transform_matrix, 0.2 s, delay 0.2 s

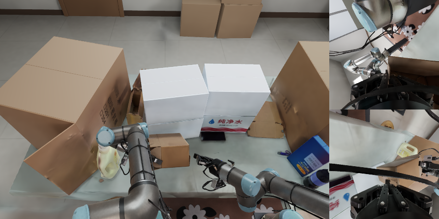R 287 100 274, 63 60 -49, -25 76 60, 0. L 248 285 291, -31 -90 -30, 64 3 -77, 3. Camera -155 259 1239, 61 0 -80, 1 -100 0
right matrix: -0.737 -0.249 0.629 0.287 0.256 0.758 0.600 0.100 -0.626 0.603 -0.495 0.274; gripper: 0.000
left matrix: -0.703 0.637 -0.315 0.248 0.434 0.035 -0.900 0.285 -0.563 -0.770 -0.301 0.291; gripper: 0.003

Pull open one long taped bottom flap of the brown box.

right matrix: -0.745 0.186 0.640 0.258 0.378 0.909 0.177 0.137 -0.549 0.374 -0.747 0.324
left matrix: -0.702 0.638 -0.315 0.248 0.435 0.035 -0.900 0.285 -0.563 -0.769 -0.302 0.291; gripper: 0.000
